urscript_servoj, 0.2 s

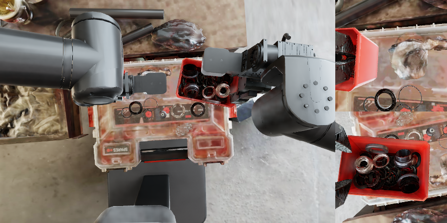R joints -50 -68 65 -140 8 77 81, 305 -264 113, -9 7 -99, 98 -14 -10, 48. L joints 76 168 60 -109 107 69 22, 328 70 57, 12 14 -98, -99 0 -12, 4. Camera 260 -83 769, -3 0 -100, -4 -100 0
servoj([-0.8714, -1.1833, 1.1397, -2.4471, 0.1428, 1.3397, 1.4097]) # right
rq_move(125) # right
servoj([1.3337, 2.9356, 1.0558, -1.8997, 1.8616, 1.1980, 0.3919]) # left
rq_move(245) # left

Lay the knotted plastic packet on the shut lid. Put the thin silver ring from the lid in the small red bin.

servoj([-0.8689, -1.0916, 1.2383, -2.4041, 0.2084, 1.4568, 1.3807]) # right
rq_move(120) # right
servoj([1.3146, 2.9331, 1.0686, -1.9105, 1.8918, 1.2091, 0.4010]) # left
rq_move(208) # left
